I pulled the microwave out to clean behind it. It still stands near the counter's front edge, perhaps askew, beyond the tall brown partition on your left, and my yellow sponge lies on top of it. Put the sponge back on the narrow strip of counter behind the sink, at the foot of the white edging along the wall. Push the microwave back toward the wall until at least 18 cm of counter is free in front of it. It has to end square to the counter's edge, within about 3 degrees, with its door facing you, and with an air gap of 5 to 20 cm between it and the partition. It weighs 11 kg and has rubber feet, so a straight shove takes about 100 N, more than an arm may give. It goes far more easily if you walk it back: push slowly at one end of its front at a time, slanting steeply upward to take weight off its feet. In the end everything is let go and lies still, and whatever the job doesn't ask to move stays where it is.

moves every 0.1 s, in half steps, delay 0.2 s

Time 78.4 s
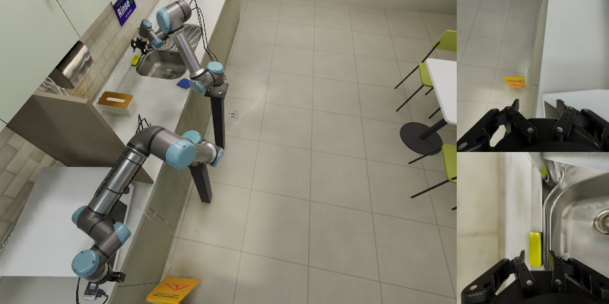C561 R306805651448585510583553483058 L366778242483597485402484508087

L474492505
L474492505
L474492505
L474492505
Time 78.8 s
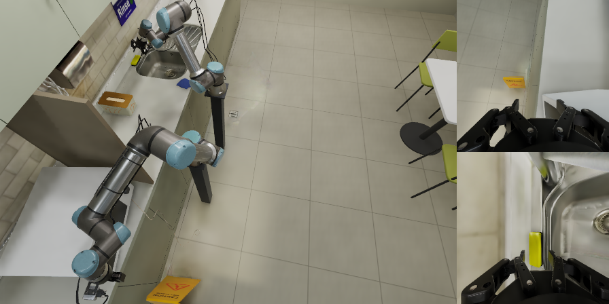C561 R306805651448585510583553483058 L366778242483597485402484508087

L474492503
L474492505
L474490505
L474490503
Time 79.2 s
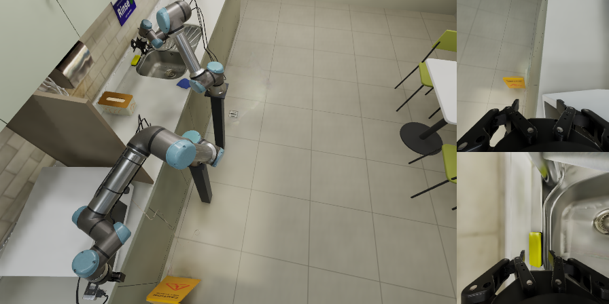C561 R306805651448585510583553483058 L366778242483597485402484508087

L474492505
L474492503
L472492503
L472490503
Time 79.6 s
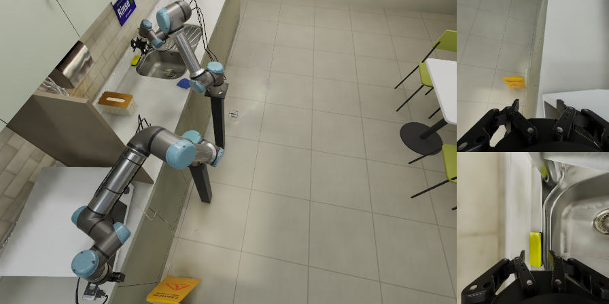C561 R306805651448585510583553483058 L366778242483597485402484508087

L472490503
L472492505
L472490503
L472490505
L472490505
L472490503
L472490503
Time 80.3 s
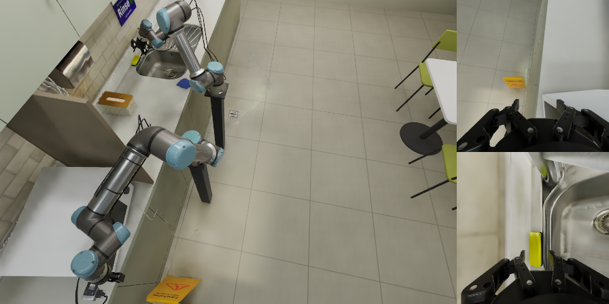C561 R306805651448585510583553483058 L366778242483597485402484508087

L470490503
L470490503
L470488503
L470490503
L472490503
L470490503
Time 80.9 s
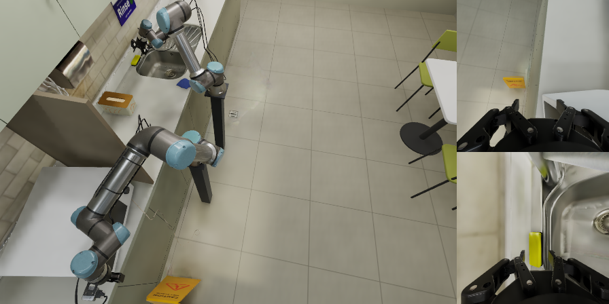C561 R306805651448585510583553483058 L366778242483597485402484508087

L470490505
L470490505
L472492505
L472494505
L472494505
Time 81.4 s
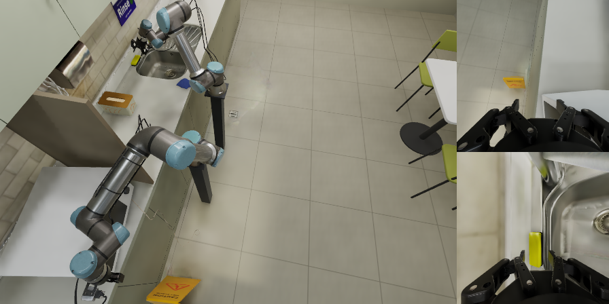C561 R306805651448585510583553483058 L365777242483597484402484508087

L472494505
L472494505
L472494505
L474496505
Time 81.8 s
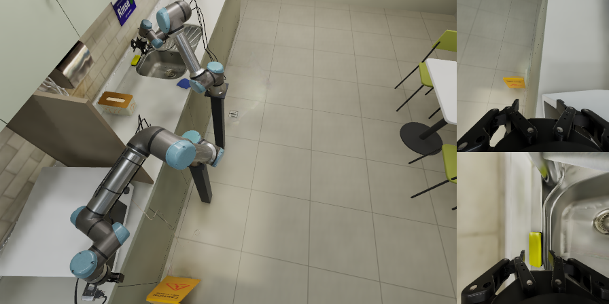C561 R306805651448585510583553483058 L365777242483597485402484508087

L472494505
L473494507
L473494507
L475494507
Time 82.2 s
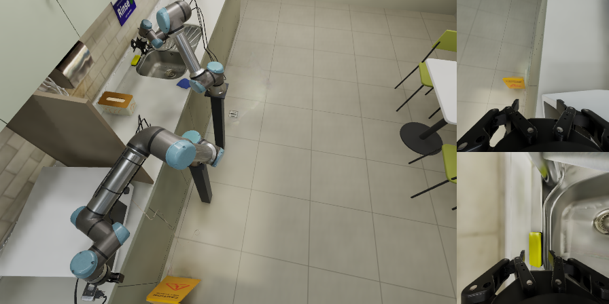C561 R306805651448585510583553483058 L365777241483597484402484508087

L474496505
L474496505
L472494505
L472494505
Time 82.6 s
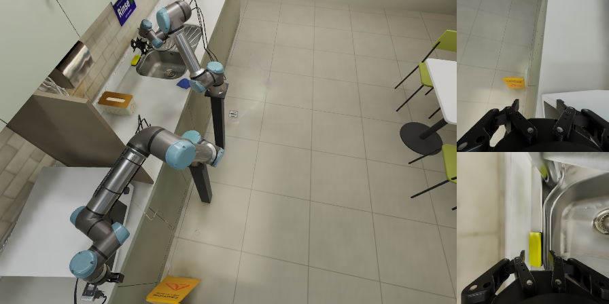C561 R306805651448585510583553483058 L365777241483597484402484508087

L472494505
L472494505
L472494505
L472494505
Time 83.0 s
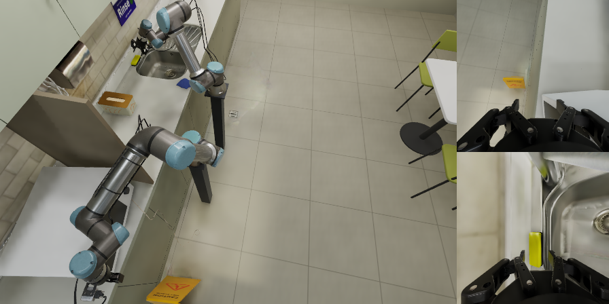C561 R306805651448585510583553483058 L365777241483597484402484508087

L472492505
L472492505
L472492505
L472492505
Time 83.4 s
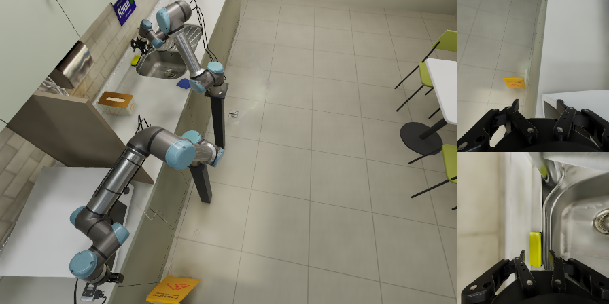C561 R306805651448585510583553483058 L365777241483597484402484508087

L472492505
L472492505
L472492505
L472492505
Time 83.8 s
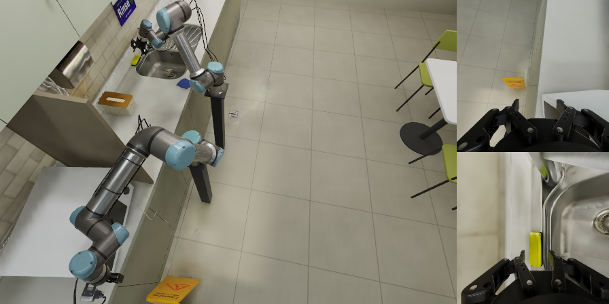C561 R306805651448585510583553483058 L365777241483597484402484508087

L472492505
L472492503
L470492505
L470490505
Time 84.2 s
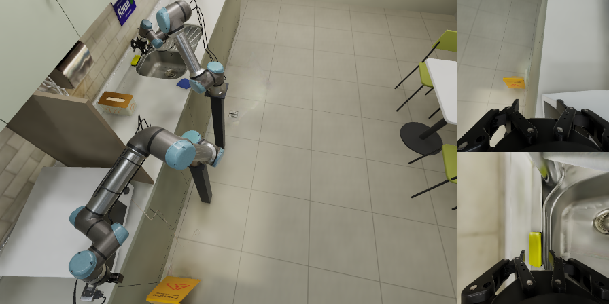C561 R306805651448585510583553483058 L365777241483597484402484508087

L470490505
L470492505
L472492505
L470492505
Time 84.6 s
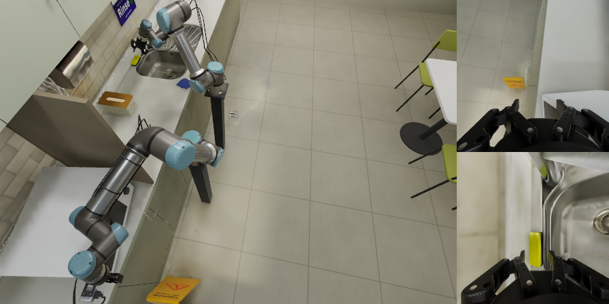C561 R306805651448585510583553483058 L365776241483597484402484508087

L470492505
L472492505
L472492505
L472494505
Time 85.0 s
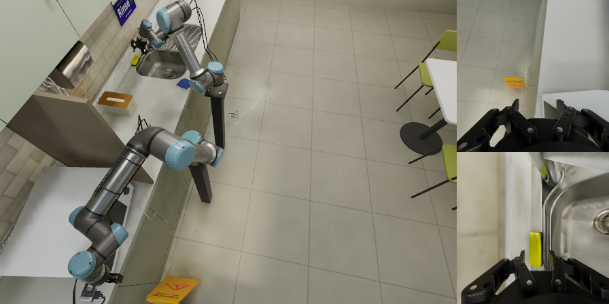C561 R306805651448585510583553483058 L365776241483597485402484508087

L472494505
L472494505
L472494505
L472494505
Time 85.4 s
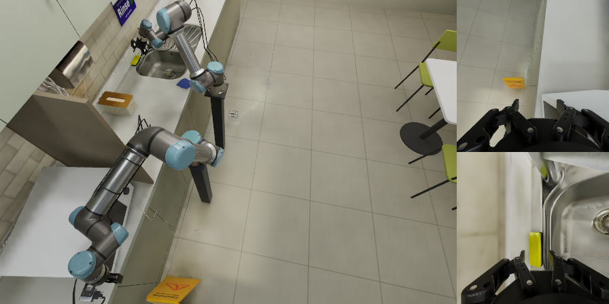C561 R306805651448585510583553483058 L364776241483597485402484508087

L474496505
L472496505
L472496505
L472496505
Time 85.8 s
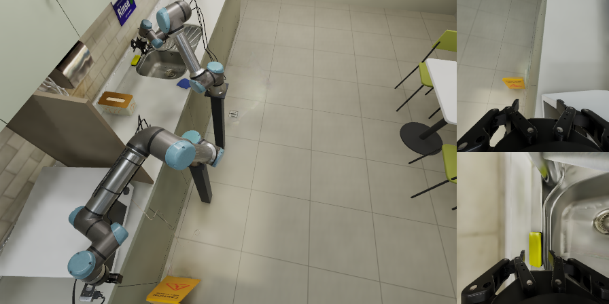C561 R306805651448585510583553483058 L364776241483597484402484508087

L474496505
L474496505
L474496505
L472496505
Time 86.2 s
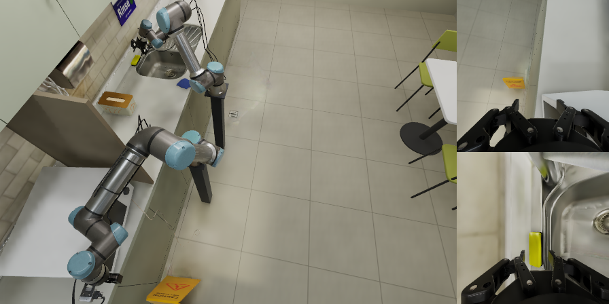C561 R306805651448585510583553483058 L364776241483597484402484508087

L474496505
L474496505
L474496505
L472496505
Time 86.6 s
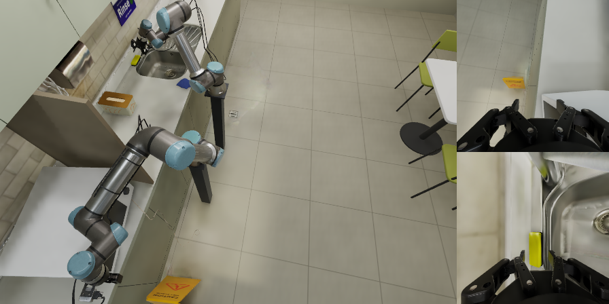C561 R306805651448585510583553483058 L364776241483597484402484508087

L472496505
L472496505
L472496503
L472496503
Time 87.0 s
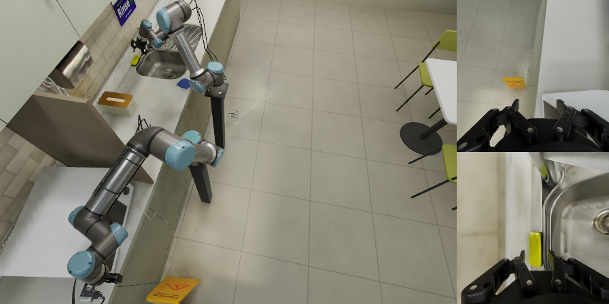C561 R306805651448585510583553483058 L364776241483597484402484508087

L472496503
L472494503
L472494503
L472496505
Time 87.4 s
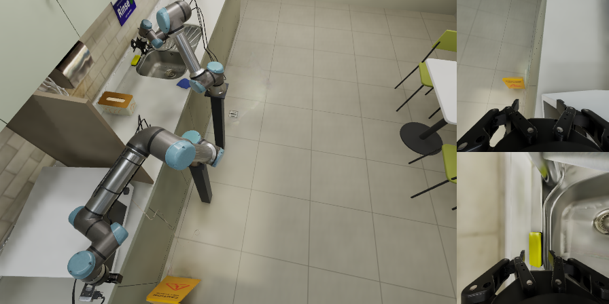C561 R306805651448585510583553483058 L364776241483597484402484508087

L472496505
L470496505
L470494505
L470494503
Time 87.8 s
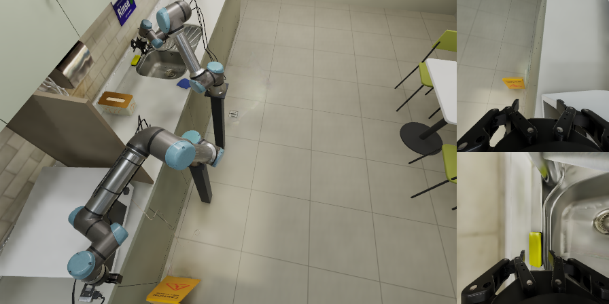C561 R306805651448585510583553483058 L364776241483597484402484508087

L470496503
L472496503
L470496503
L470496505
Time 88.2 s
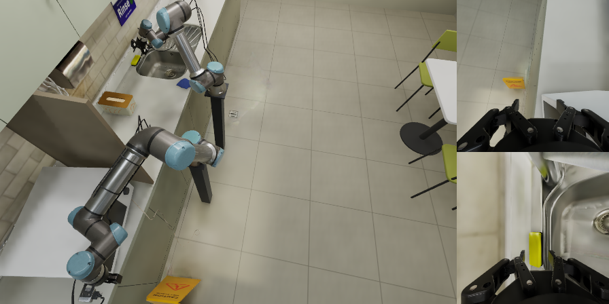C561 R306805651448585510583553483058 L364775241483597484402484508087

L470496505
L470496505
L470494503
L470494503
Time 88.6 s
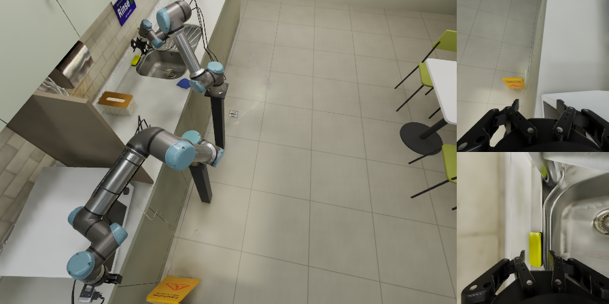C561 R306805651448585510583553483058 L364775241483597484402484508087

L470494503
L470496503
L470496505
L470496505
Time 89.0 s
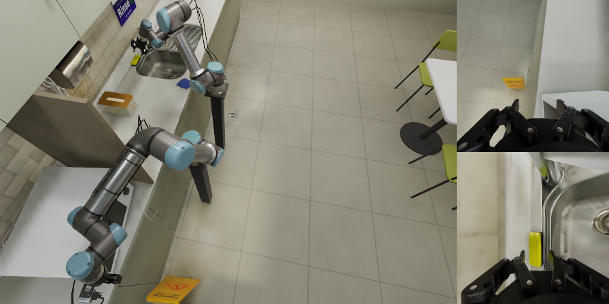C561 R306805651448585510583553483058 L364775240483597484402484508087

L470496505
L470496505
L470496503
L468494504
L468494504
L468494504
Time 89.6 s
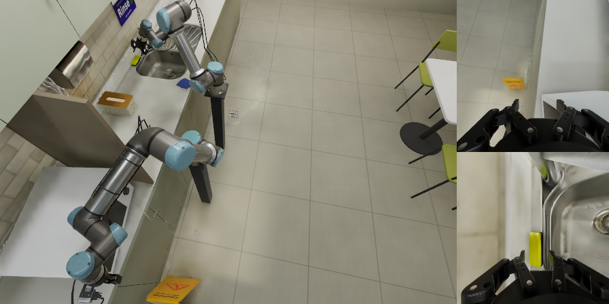C561 R306805651448585510583553483058 L364775240483597484402484508087

L468494504
L468494504
L468494504
L468494504
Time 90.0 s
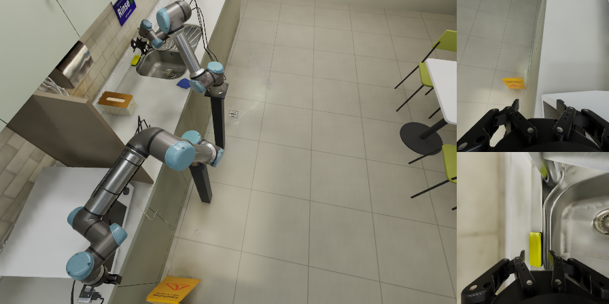C561 R306805651448585510583553483058 L364775240483597484402484508087

L468494504
L469496506
L469496506
L469496506
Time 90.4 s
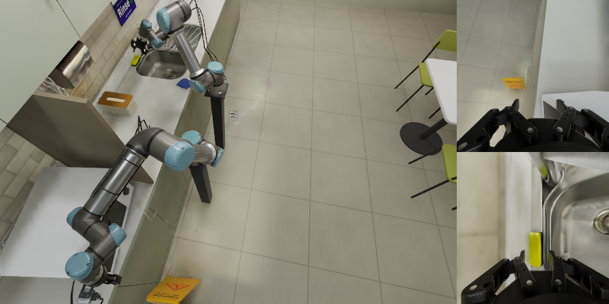C561 R306805651448585510583553483058 L364775240483597484402484508087

L469496506
L469496506
L469496506
L469496506
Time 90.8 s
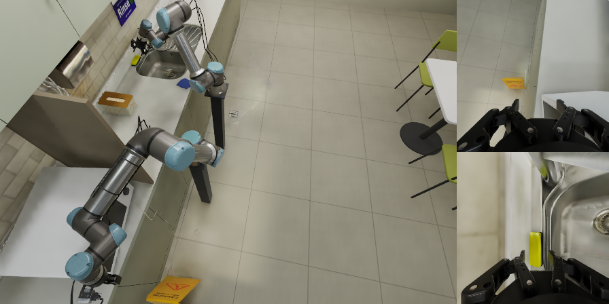C561 R306805651448585510583553483058 L364775240483597484402484508087

L469496506
L470496505
L470498505
L470498505
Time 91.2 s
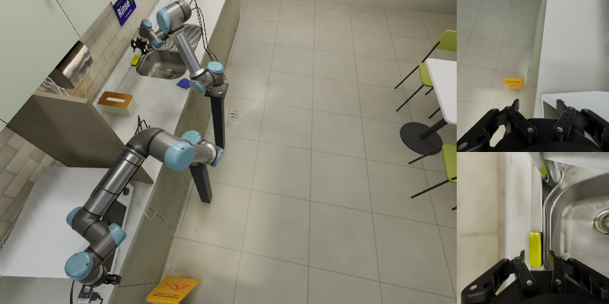C561 R306805651448585510583553483058 L363775240483597484402484508087

L471496507
L471496507
L471496507
L471496507
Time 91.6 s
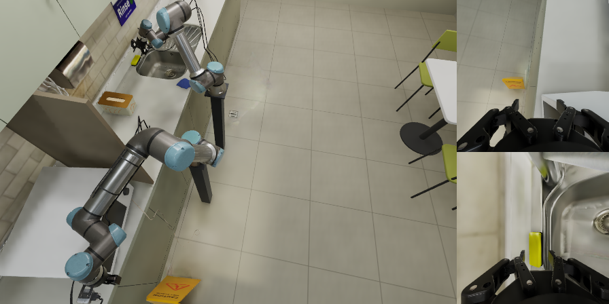C561 R306805651448585510583553483058 L363775240483597484402484508087

L470496505
L470496505
L470496505
L470498505
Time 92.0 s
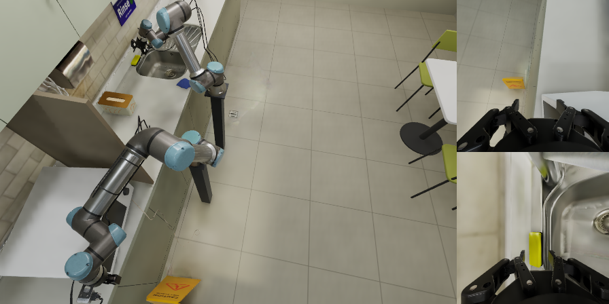C561 R306805651448585510583553483058 L363775240483597484402484508087

L470496505
L470496505
L470496505
L470496505
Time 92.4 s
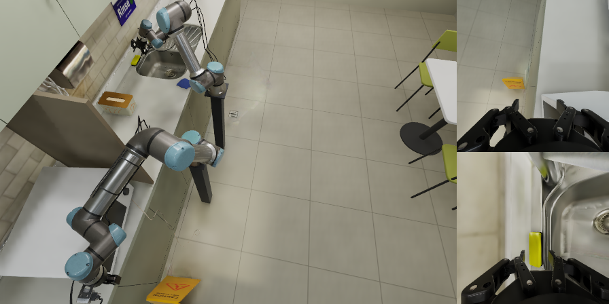C561 R306805651448585510583553483058 L363775240483597484402484508087

L468496504
L468496504
L468496504
L468496504
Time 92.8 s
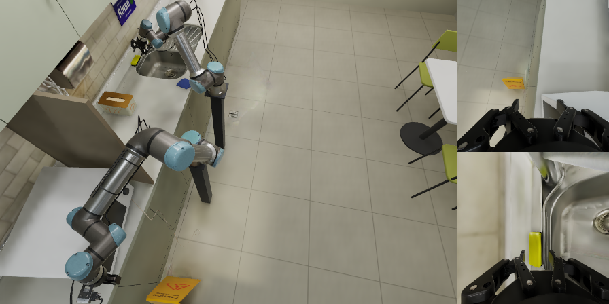C561 R306805651448585510583553483058 L363775240483597484402484508087

L470496505
L469496506
L469496506
L469496506
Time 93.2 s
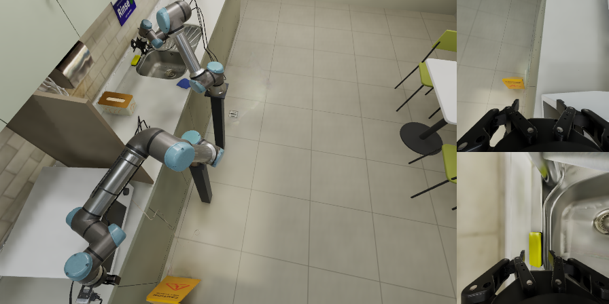C561 R306805651448585510583553483058 L363774240483597484402484508087

L469496506
L468496504
L468496504
L468496504
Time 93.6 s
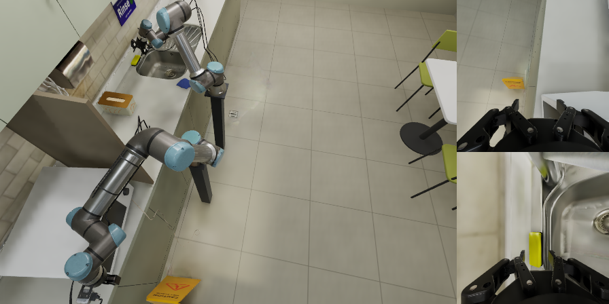C561 R306805651448585510583553483058 L363775240483597484402484508087

L500500500500500500500
hold
L502500500
L509504506
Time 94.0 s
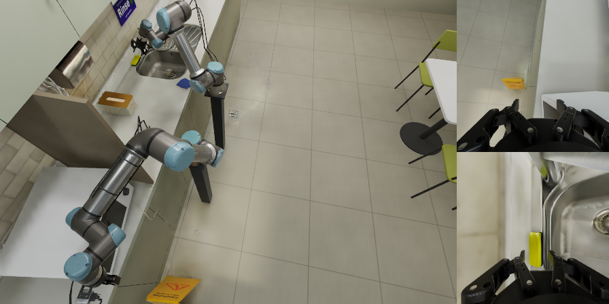C561 R306805651448585510583553483058 L363774240483597484402484508087

L510504512500504502500
L514504520501508504500
L513514518499508504500
L515522514498508502500
L512534508
L509530504
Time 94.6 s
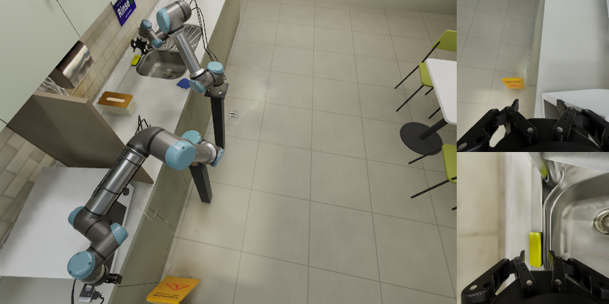C561 R306805651448585510583553483058 L364776241482597485402483510088

L507534503
L505538503
L504544501
L504538501
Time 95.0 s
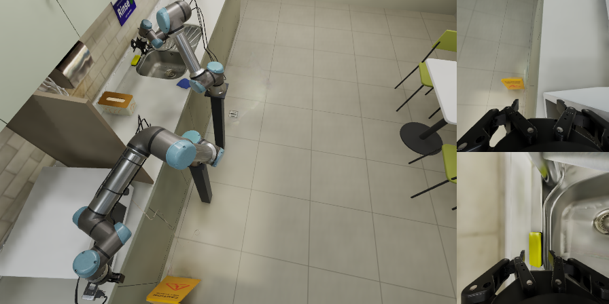C561 R306805651448585510583553483058 L365779242481597484402483512088

L504540501
L502542502
L502544502
L502540502
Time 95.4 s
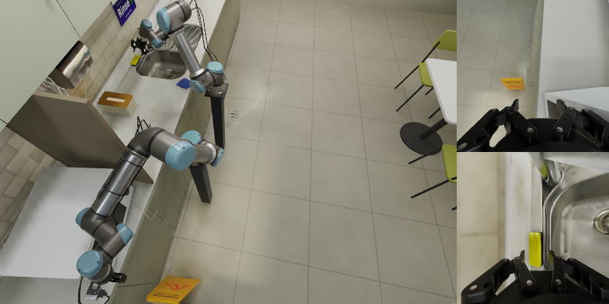C561 R306805651448585510583553483058 L365783242481597484402483512088

L502538502
L502538502
L502536502
L502536502
